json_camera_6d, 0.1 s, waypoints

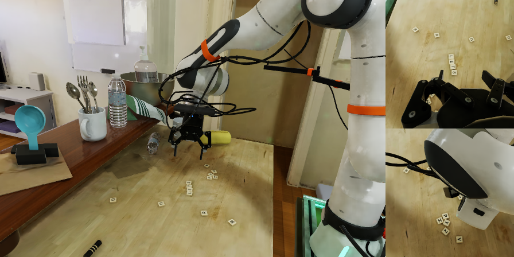R -18 106 841, -14 98 -14, -99 -12 9, 88. Camera 513, 6 -92 -38
{"arm": {"position": [-0.018, 0.106, 0.841], "rotation": [-0.075, -0.147, -0.986, -0.988, -0.124, 0.094], "gripper": 0.088}}

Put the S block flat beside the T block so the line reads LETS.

{"arm": {"position": [-0.007, 0.103, 0.841], "rotation": [-0.082, -0.126, -0.989, -0.992, -0.086, 0.093], "gripper": 0.088}}
